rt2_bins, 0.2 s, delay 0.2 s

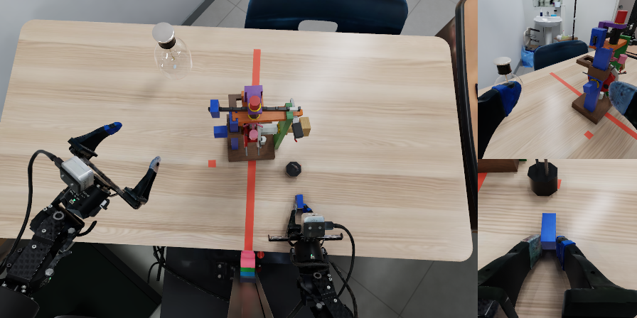R 198 -127 11, 86 8 -50, 8 -100 -2, 14. L 281 208 231, 80 -61 1, -61 -80 -1, 92. Camera 143 19 762, 22 1 -98, 6 -100 0

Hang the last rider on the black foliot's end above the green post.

0 123 126 146 127 128 128 255 123 116 128 145 105 114 3
